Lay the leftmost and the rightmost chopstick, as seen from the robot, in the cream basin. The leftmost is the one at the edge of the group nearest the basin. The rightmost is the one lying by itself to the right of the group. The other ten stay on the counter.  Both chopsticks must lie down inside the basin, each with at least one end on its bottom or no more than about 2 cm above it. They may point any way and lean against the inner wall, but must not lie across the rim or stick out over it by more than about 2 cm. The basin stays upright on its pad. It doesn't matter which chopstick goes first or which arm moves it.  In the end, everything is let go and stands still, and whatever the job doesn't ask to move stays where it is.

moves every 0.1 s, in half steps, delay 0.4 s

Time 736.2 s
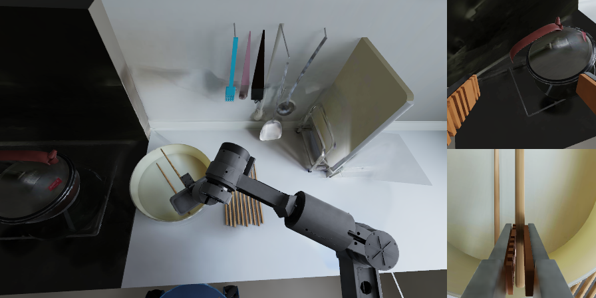C557 R478654307474590534580501560005 L348576263498564577588538471067

R498514500500500500514
R500504500500500500512
R500500500500500500506
hold
hold
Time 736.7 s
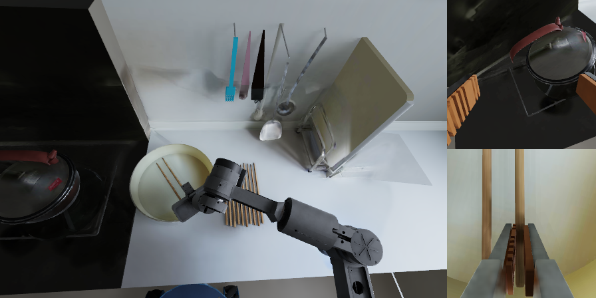C557 R477666306474590533579501561008 L348576263498564577588538471067

hold
R500484500
R502468500
R506446496
R508430492
R521416481
R532406470
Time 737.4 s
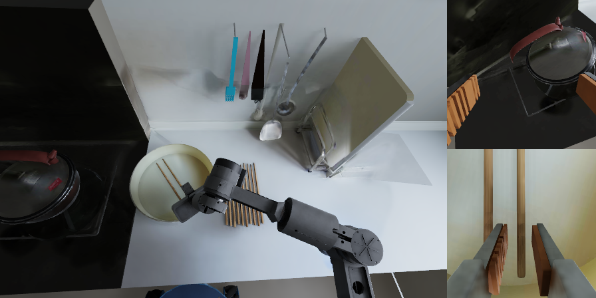C557 R477665306473591533579501561017 L348576263498564577588538471067

R549412453
R563420441
R569440440
R568456438
R557470447
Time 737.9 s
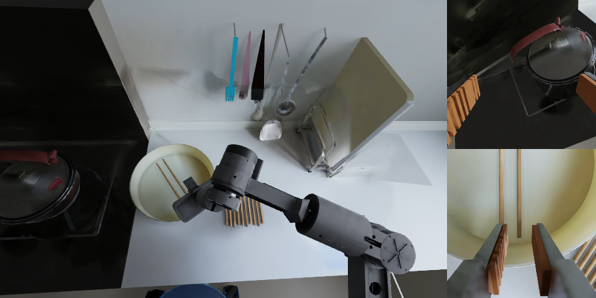C557 R482645301474591533579501561017 L348576263498564577588538471067

R551480455
R536488468
R525492477
R513496489
R504498498
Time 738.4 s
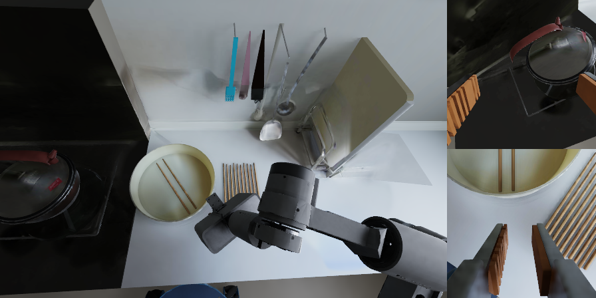C557 R499633285474591533579501561017 L348576263498564577588538471067

hold
hold
hold
hold
hold
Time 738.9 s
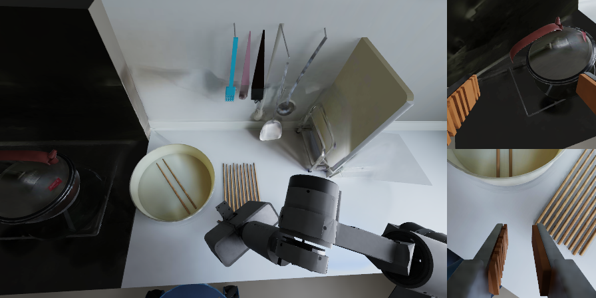C557 R503631281474591533579501561017 L348576263498564577588538471067

hold
hold
hold
hold
hold
